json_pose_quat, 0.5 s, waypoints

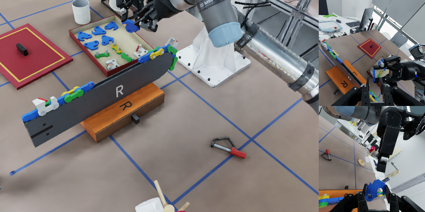R 420 -49 338, 66 68 -31, 65 -31 70, 53. L 420 -3 379, 14 -70 -70, -72 -56 42, 30. Camera 936 621 904, -47 -46 -75, -75 66 7
{"right": {"position": [0.420, -0.049, 0.338], "rotation": [0.005, 0.557, 0.587, 0.588], "gripper": 0.053}, "left": {"position": [0.420, -0.003, 0.379], "rotation": [0.325, 0.858, -0.339, 0.208], "gripper": 0.030}}

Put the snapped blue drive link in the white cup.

{"right": {"position": [0.420, -0.050, 0.338], "gripper": 0.013}, "left": {"position": [0.422, -0.030, 0.351], "rotation": [0.325, 0.855, -0.345, 0.210], "gripper": 0.020}}
